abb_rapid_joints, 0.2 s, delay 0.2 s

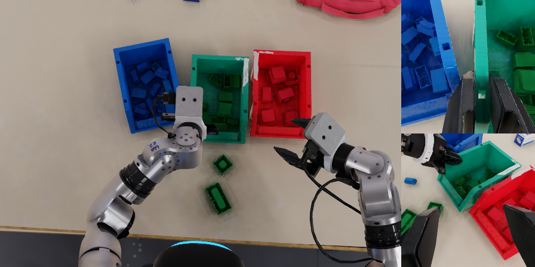R joints -39 -71 7 -6 49 40 56, 316 -135 172, 40 78 -48, 89 -46 -1, 58. L joints -57 17 -30 8 -78 43 70, 392 50 67, 77 5 -64, 6 -100 0, 11. Camera 40 -7 1067, 28 3 -96, 11 -99 0
T_ROB_R: MoveAbsJ [-39.3,-70.8,7.2,-5.8,49.5,40.5,56.4], vmax, fine, tool0;
T_ROB_R: g_MoveTo 58.2;
T_ROB_L: MoveAbsJ [-56.8,16.8,-30.0,8.1,-77.6,42.8,69.5], vmax, fine, tool0;
T_ROB_L: g_MoveTo 11.1;

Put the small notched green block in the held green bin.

T_ROB_R: g_MoveTo 60.4;
T_ROB_L: MoveAbsJ [-57.1,16.5,-30.1,8.6,-77.9,42.8,69.7], vmax, fine, tool0;
T_ROB_L: g_MoveTo 26.1;
